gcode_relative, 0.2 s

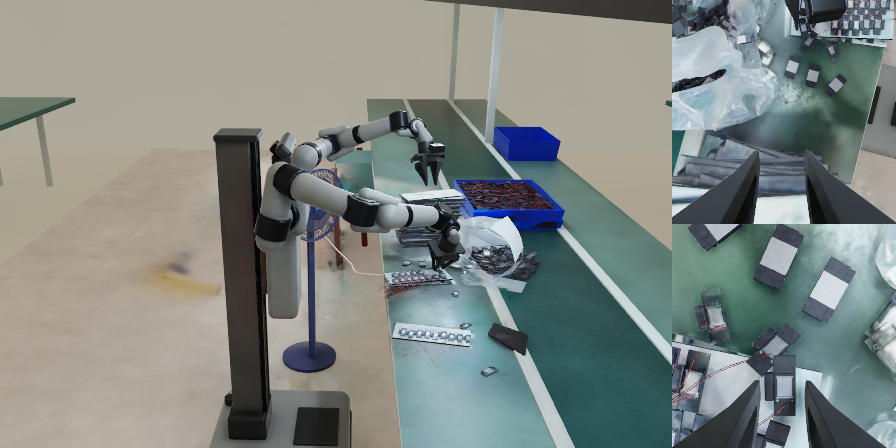R 512 8 34, -18 39 -90, 91 41 0, 28. L 499 220 246, 12 -49 -86, -97 -26 1, 29. Base. Camera 247 -1806 834, -3 94 -34, 100 3 0

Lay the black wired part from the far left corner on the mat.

T1 G91 G1 X-0.6 Y0.4 Z-2.7 A0.0 B0.0 C0.0 S28.2
T2 G91 G1 X0.0 Y0.0 Z0.0 A0.0 B0.0 C0.0 S29.8
